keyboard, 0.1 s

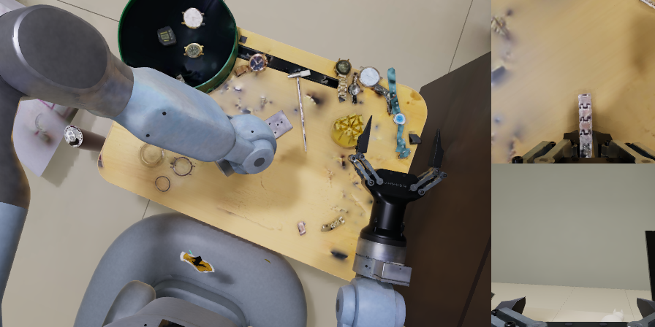R 251 706 96, 19 -3 98, 98 -1 -19, 103. L 7 1043 64, 0 100 -1, 55 -1 -84, 14. Camera 1056, 1 100 4, 100 -1 0

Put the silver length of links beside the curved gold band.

L> r5 s1 x14
